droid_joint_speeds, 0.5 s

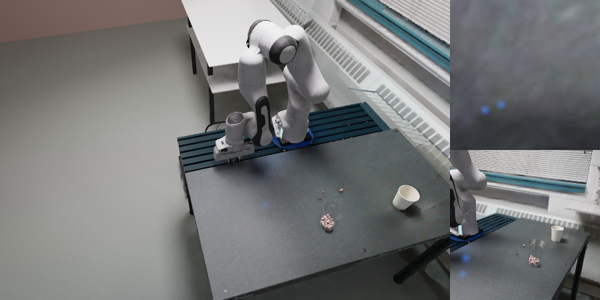R joints -78 27 0 -158 -1 185 -32, 76 -350 11, 0 0 -100, 0 -100 0, 30. Camera 973 -642 1151, -64 17 -75, 26 96 0

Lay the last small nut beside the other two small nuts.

[0.00, -0.01, 0.00, 0.00, -0.02, 0.00, 0.01, 0.95]
